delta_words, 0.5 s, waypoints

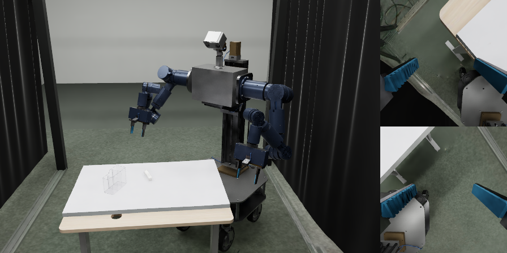R -344 789 2033, -17 96 -23, -80 0 59, 92. L 276 798 1447, -15 97 -19, -79 0 61, 91. Base. Camera 918, 0 34 94, 100 0 0

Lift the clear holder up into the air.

R tipaway 0 close 1 L right 0 B516485528
